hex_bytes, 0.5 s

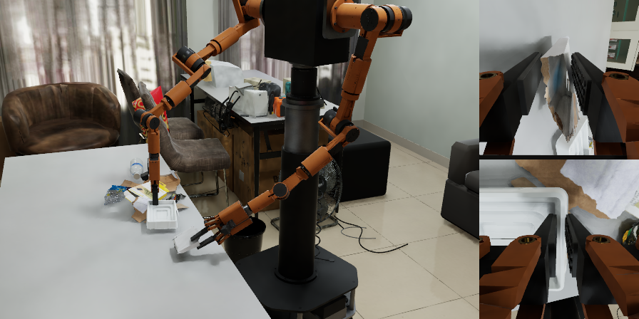R -327 838 1831, -5 99 9, -15 -10 98, 7. L -140 848 1524, -85 51 -14, -51 -86 -6, 27. Base. Camera 910, 0 34 94, 100 0 0

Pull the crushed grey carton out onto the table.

7FF7F4860800800800FFF8037D683A7EA7FB811FFF800800800
